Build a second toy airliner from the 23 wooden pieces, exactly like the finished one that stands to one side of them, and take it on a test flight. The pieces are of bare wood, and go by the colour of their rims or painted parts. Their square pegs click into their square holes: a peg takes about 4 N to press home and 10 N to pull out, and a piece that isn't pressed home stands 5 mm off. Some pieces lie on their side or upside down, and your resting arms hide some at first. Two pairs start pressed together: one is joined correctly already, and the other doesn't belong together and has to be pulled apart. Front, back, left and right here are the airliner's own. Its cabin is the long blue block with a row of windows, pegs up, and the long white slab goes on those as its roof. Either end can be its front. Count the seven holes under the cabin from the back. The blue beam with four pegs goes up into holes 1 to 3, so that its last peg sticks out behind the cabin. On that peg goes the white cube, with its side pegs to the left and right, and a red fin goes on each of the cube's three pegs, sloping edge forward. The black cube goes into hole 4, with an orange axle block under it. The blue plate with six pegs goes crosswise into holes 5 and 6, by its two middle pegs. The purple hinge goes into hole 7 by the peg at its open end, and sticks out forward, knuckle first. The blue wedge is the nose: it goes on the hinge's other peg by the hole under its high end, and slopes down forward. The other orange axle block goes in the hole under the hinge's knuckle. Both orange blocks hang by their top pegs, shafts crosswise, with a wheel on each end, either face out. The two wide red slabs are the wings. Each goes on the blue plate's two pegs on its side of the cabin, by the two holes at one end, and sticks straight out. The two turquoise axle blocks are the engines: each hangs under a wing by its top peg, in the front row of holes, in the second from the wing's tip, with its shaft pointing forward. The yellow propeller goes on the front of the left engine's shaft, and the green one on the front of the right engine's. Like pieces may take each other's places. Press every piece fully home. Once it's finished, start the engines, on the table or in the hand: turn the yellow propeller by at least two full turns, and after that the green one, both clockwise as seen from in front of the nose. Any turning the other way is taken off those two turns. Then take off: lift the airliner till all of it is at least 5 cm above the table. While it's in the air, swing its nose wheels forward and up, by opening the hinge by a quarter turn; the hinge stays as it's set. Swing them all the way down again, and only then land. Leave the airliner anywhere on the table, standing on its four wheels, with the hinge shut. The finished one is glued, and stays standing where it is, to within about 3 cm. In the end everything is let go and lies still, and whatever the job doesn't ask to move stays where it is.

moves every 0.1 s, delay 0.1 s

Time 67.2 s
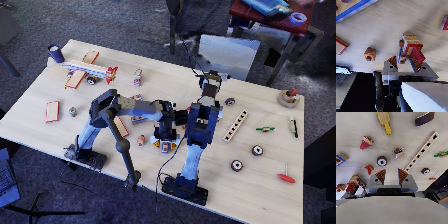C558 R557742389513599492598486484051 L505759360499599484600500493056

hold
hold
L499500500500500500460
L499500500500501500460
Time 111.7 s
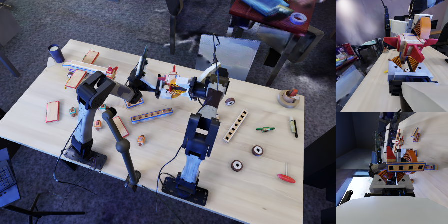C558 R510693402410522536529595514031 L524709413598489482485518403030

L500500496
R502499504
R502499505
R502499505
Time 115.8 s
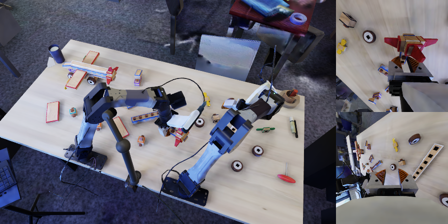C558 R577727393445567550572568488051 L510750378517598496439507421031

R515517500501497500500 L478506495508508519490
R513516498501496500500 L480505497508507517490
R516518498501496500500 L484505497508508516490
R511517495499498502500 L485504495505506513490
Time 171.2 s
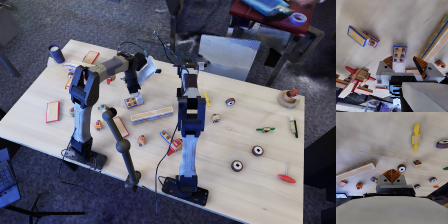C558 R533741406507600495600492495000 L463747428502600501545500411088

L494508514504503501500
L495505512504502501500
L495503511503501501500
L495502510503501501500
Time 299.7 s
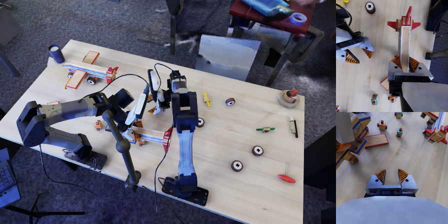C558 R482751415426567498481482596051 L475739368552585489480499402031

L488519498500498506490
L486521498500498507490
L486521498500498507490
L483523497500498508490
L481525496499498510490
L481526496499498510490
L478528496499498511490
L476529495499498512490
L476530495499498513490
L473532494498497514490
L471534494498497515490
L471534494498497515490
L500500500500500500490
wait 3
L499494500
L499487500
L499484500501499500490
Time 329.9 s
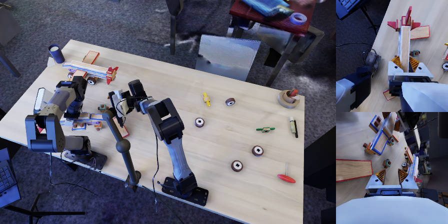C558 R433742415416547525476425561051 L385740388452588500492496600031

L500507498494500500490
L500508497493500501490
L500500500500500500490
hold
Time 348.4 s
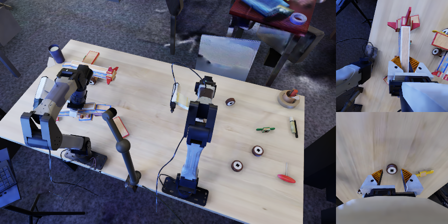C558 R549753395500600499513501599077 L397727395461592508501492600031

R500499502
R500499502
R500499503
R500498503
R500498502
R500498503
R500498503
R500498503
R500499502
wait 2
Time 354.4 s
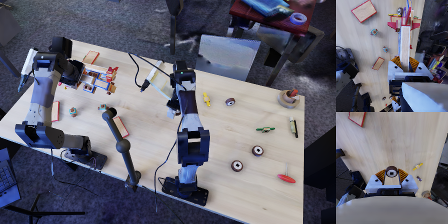C558 R516714386491598516546490588051 L411692415498586551533453582031

R470465511515507505490 L533476530522524491490
R478470511514505504490 L528480527519520492490
R477470513515505504490 L532482529519522492490
R476470514516505505490 L535482531521524491490
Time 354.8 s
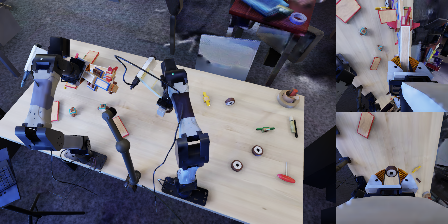C558 R507709386488597522549486586051 L416690419510582557543445571031

R469471516517504506490 L541484534523527490490
R464472518518503507490 L545483534524529489490
R472486523516504506490 L547482533526529488490
R480500526514504505490 L550481533527530488490
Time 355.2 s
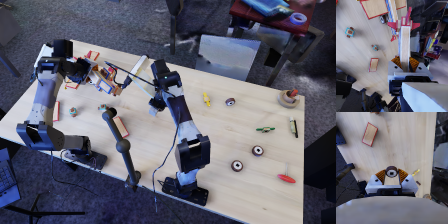C558 R497705386483594529549482585051 L424694424525577559552438559031

R490503524511505503490 L552483530527531487490
R495497520510504502490 L553482528527531487490
R496487519511503502490 L555484524526532486490
R497487517510502502490 L556486521526532485490
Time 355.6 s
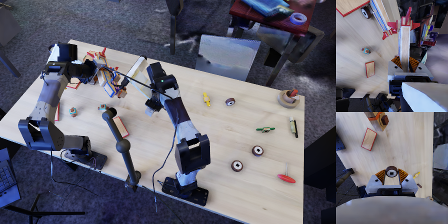C558 R494709389482593533552481583051 L434699429542569559558429541031

R498488514508502501490 L555488516525531484490
R498489512508502501490 L554488511525531484490
R499490510507501501490 L553486505525530483490
R499491507505501501490 L553485500525531482490
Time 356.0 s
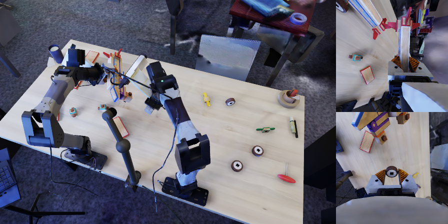C558 R494708391482591537553478582051 L444706432558561554559423523031

R500494504503500500490 L555485492524532481490
R500497501 L555484487523533481490
L550484483523531481490
L546483481522530481490
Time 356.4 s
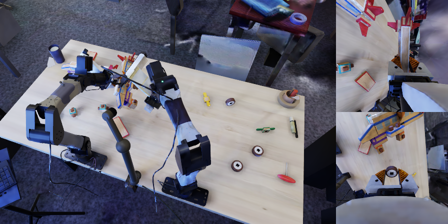C558 R494706392482590540553475581051 L455713430573551545554416507031

L542483476522529481490
L540482472521529481490
L537481467520529481490
L535480463520529481490
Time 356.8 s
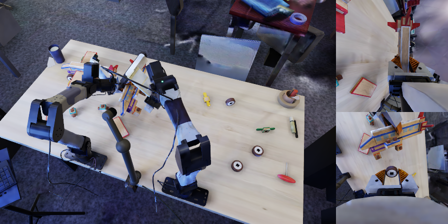C558 R494706392482590540553475581051 L465718424584542534546412493031

L531477461519528482490
L527475462518526483490
L522473465516523484490
L516473473515519485490
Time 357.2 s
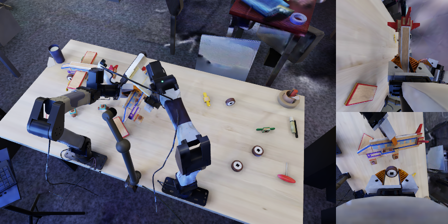C558 R494706393482590540553475581051 L472720416592533522537409481031

L513472474513517487490
L511471475512515488490
L511470474511515488490
L510470473511515488490
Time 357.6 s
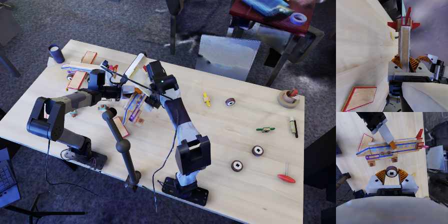C558 R494706393482590540553475581051 L474719413594530518533409477031

L509469474511514488490
L509468474511514488490
L508468474511514488490
L508470475511514489490
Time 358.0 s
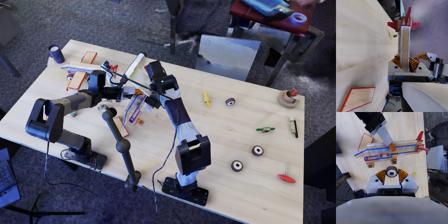C558 R494706392482590540553475581051 L476718411595528516531408475031

L506472478511513489490
L505474480510512490490
L505475481510512490490
L505475481510512490490
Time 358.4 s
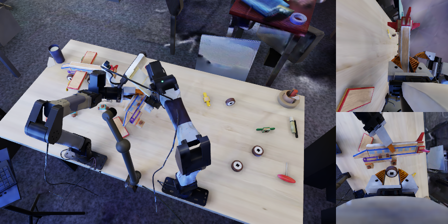C558 R494706392482590540553475581051 L476717409595527515530408474031

L505475481510512490490
L504476483509511491490
L504479486508510492490
L504484490507508493490
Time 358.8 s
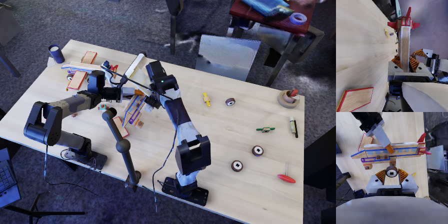C558 R494706392482590540553475581051 L477714407597523511525408470031

L503490493505506495490
L502494496503504497490
L501497498
hold
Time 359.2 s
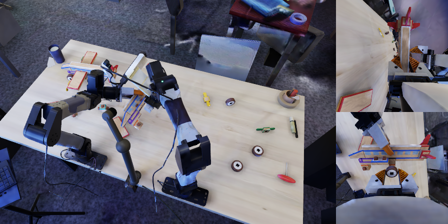C558 R494706392482590540553475581051 L478710404598517506518409463031

L500502502
L500502502
L500503502
L500502503
L500502502
L500502502
L500502502
L500502502
L500502502
L500502502
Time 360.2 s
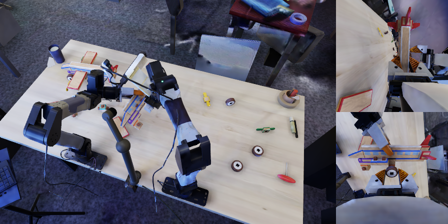C558 R494706392482590540553475581051 L478710404598517506517409463031

L500501502
hold
hold
hold
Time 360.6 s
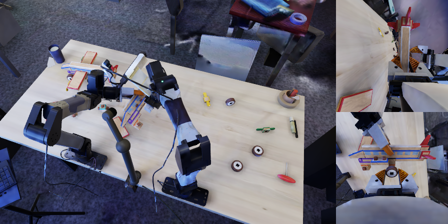C558 R494706392482590540553475581051 L478710404598517506518409464031

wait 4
R500502503500499501490
R499503505499498501490
R499503506
R499502505
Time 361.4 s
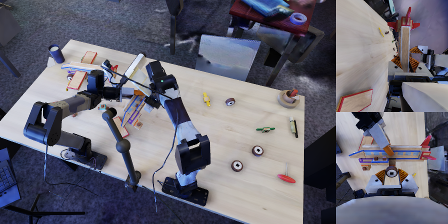C558 R493706393481590539552476582051 L478711405598517506518409464031

R500500503
R501498502
R501498502
R501498502
R502498502
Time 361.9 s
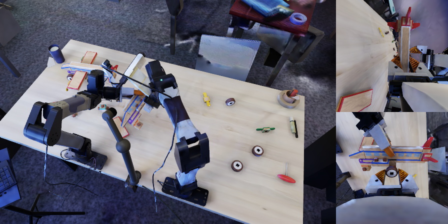C558 R492707393480591538551476583051 L478710405598517506518409464031

R502498502
R501498502
R500498501
hold
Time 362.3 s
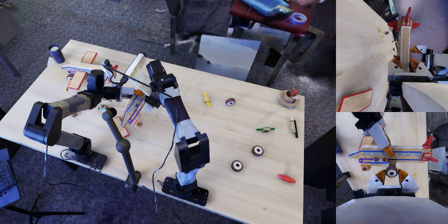C558 R493707393480590538551476583051 L478710405598517506518409464031

hold
R501498501
R503498501501501500490
R502498501
R502499500
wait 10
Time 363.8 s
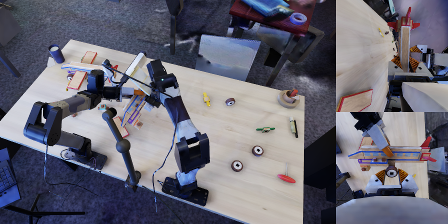C558 R493706394480590539551476582051 L478710405598517506518409464031

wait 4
R502502500498501499490
R501505501
R501507501497500499490
R500508501497500499490
R500511502496500499490
R499513502495500499490
R498514502495500498490
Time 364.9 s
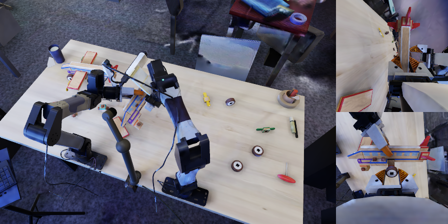C558 R494706394481590539552476582051 L478710405598517506518409464031

R498512502495499499490
R498510501496499499490
R498508500497499499490
R498507500497499499490
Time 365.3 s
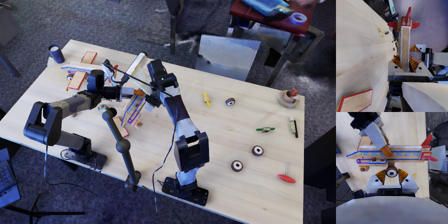C558 R494708395481591538552477582051 L478710405598517506518409464031

R498507500497499499490
R498507500497499499490
R498506500497499499490
R499504499 L500498499
R499502498 L500497498
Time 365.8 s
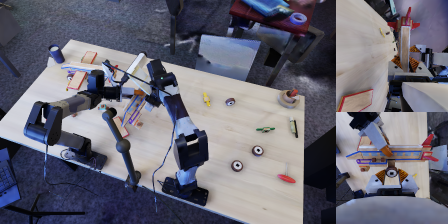C558 R493709395482591536552478582051 L477711405598518507520409464031

R501501498 L500497497
R501499498 L500497498
R502498498 L500497498
R502498498 L500497499
R502498499 L500497499
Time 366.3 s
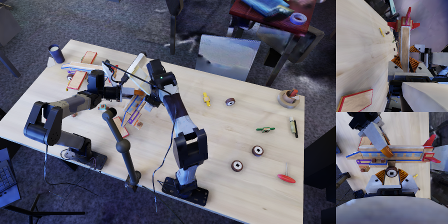C558 R493710395481592535552479583051 L478711405598518507519409464031

R502499499 L500498499
R502499499 L500498499
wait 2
R500502500502500500490
R499505502503500501490
R499505502503500501490
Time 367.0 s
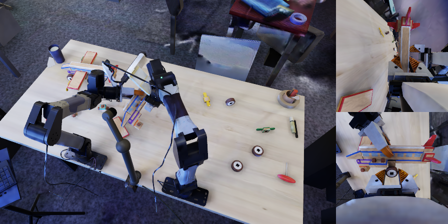C558 R493710395481592535552479583051 L478711405598518506519409464031

R499507502502500500490 L500497498501501499490
R499507502500500499490 L501494497501502499490
R500508502 L501493496502502498490
R500509502500501498490 L501491494502503498490
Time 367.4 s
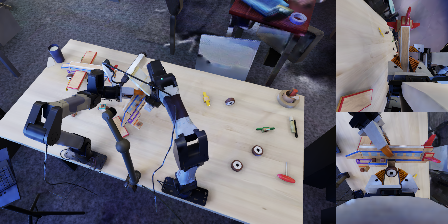C558 R493710395481591536552478583051 L478711405598517506519409464031

R500511502 L502488493503505497490
R500511501501501497490 L502488492503505497490
R500513501501501500490 L502485490504506496490
R501513500502500502490 L503483489504507495490
R501513500 L503482488505507495490
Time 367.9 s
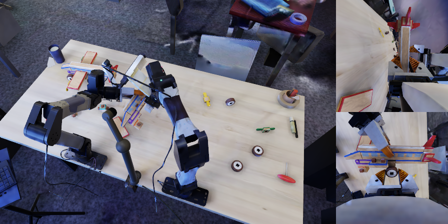C558 R493710395482591538551475582051 L478710405598517506518409464031

R500514500497499503490 L503480487505508494490
R500516501493498503490 L503479486506509494490
R500517501492498503490 L503479486505509495490
R499518501490499500490 L503477484506510494490
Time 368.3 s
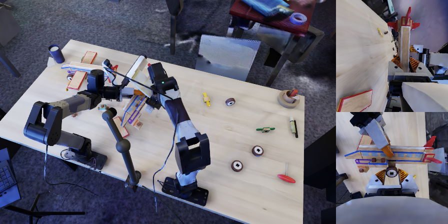C558 R493710395479590539551476583051 L478710404599516505517409463031

R499520500488500497490 L504475482506511493490
R499520500489500497490 L504474482507511493490
R499521500492501495490 L504474482507511493490
R499521500495502493490 L504474482508511493490
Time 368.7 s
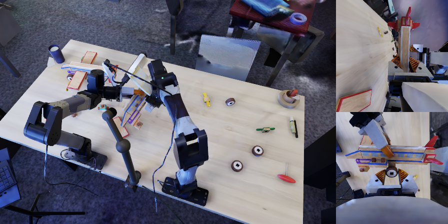C558 R493710395480592535550480584051 L478710404599516505517408465031

R500522500497503494490 L504472480509513492490
R501524500499504495490 L504469478510514492490
R501525500498504497490 L504469478510514492490
R501526499498502499490 L504466476511515491490
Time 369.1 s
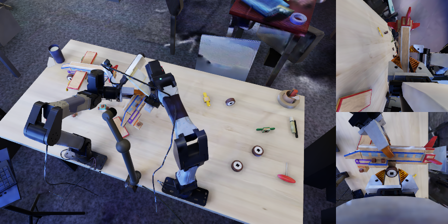C558 R493710395483591537550476583051 L478710404599516505517408464031

R502528499496501502490 L504464474511516490490
R502528500496500502490 L505463474511516490490
R500529499492499502490 L505461472511518490490
R500531499488498502490 L505459470512519489490
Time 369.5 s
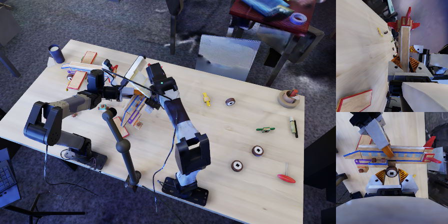C558 R493710394481589541551474582051 L478709404599516505517409463031

R500531499487498502490 L504459469511519489490
R500531499485499499490 L504459469511519489490
R499531499484500496490 L504459469512519489490
R499533499486501494490 L504457467513520489490
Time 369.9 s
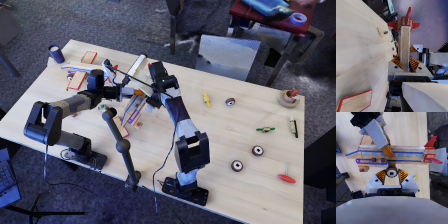C558 R493710395479591537551478583051 L478709404599516505517408464031

R499535498489502492490 L505455465514521488490
R501535498491503492490 L505454464515522488490
R502534498491503493490 L505453464515522487490
R502534498490503494490 L505453464515522487490
